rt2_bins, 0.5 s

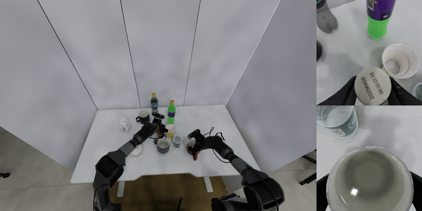R 300 -204 97, 34 22 -92, 55 -84 0, 90. L 430 11 150, 57 -28 -77, -44 -90 0, 36. Camera -77 25 891, 69 -1 -72, -4 -100 -3

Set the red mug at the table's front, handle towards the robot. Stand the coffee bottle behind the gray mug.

0 123 131 115 128 129 136 129 128 128 121 128 128 128 255
